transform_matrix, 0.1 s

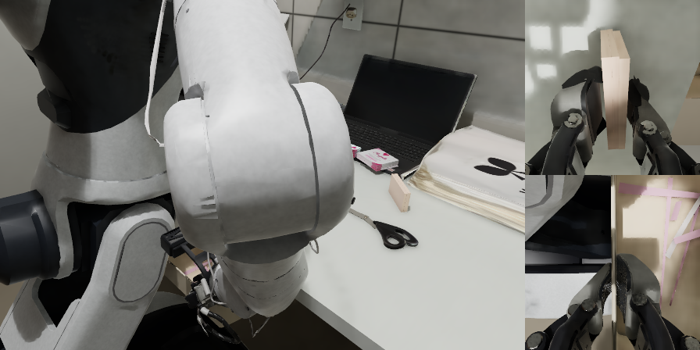R -12 -160 -62, 2 74 -67, 100 0 3, 3. L 174 -59 44, 1 -11 -99, -100 -1 -1, 16. Camera -298 -645 492, 60 64 -48, 73 -68 0
right matrix: -0.024 1.000 0.018 -0.012 0.671 0.003 0.742 -0.160 0.741 0.030 -0.671 -0.062; gripper: 0.003
left matrix: 0.010 -1.000 0.007 0.174 -0.994 -0.010 -0.110 -0.059 0.110 -0.006 -0.994 0.044; gripper: 0.016

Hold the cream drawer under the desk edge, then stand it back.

right gripper: 0.000
left matrix: 0.011 -1.000 0.007 0.177 -0.994 -0.011 -0.109 -0.054 0.109 -0.006 -0.994 0.043; gripper: 0.009
